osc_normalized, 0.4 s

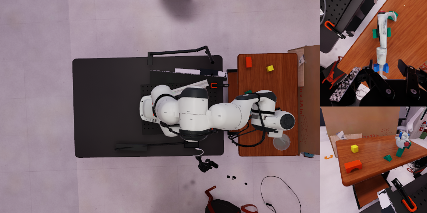R 518 -30 187, 0 0 -100, 74 67 0, 63. Camera 9 69 2018, -3 -3 -100, 100 2 -3

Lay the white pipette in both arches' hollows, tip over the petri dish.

done
